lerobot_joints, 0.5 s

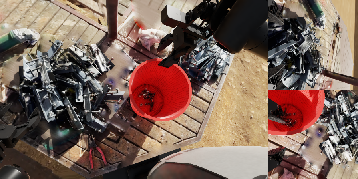R joints -55 -40 57 -118 -15 83 58, 421 -97 270, 3 36 -93, 96 -28 -8, 59. L joints 15 9 42 -111 -14 28 -68, 380 443 197, 75 -31 -58, -39 -92 0, 92. Camera 193 156 859, 20 -19 -96, -28 -95 13
{"right_j1.pos": -55.1, "right_j2.pos": -39.8, "right_j3.pos": 57.1, "right_j4.pos": -118.3, "right_j5.pos": -14.6, "right_j6.pos": 82.6, "right_j7.pos": 58.4, "right_grip.pos": 64, "left_j1.pos": 15.0, "left_j2.pos": 8.9, "left_j3.pos": 41.9, "left_j4.pos": -111.1, "left_j5.pos": -14.2, "left_j6.pos": 28.5, "left_j7.pos": -68.2, "left_grip.pos": 100}

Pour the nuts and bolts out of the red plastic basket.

{"right_j1.pos": -50.4, "right_j2.pos": -39.3, "right_j3.pos": 57.2, "right_j4.pos": -116.2, "right_j5.pos": -13.7, "right_j6.pos": 78.9, "right_j7.pos": 55.7, "right_grip.pos": 43, "left_j1.pos": 15.0, "left_j2.pos": 8.9, "left_j3.pos": 41.9, "left_j4.pos": -111.1, "left_j5.pos": -14.2, "left_j6.pos": 28.5, "left_j7.pos": -68.2, "left_grip.pos": 100}
